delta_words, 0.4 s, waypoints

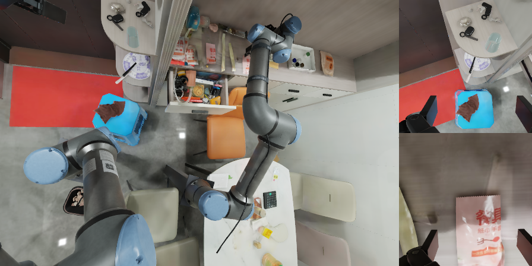R 640 800 572, 0 100 5, 100 0 0, 87. L -224 440 322, 15 87 47, 95 0 -31, 88. Camera 1086, 34 94 9, 94 -34 0

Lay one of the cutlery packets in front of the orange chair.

R right 5 down 48 away 6 tipaway 0 open 1
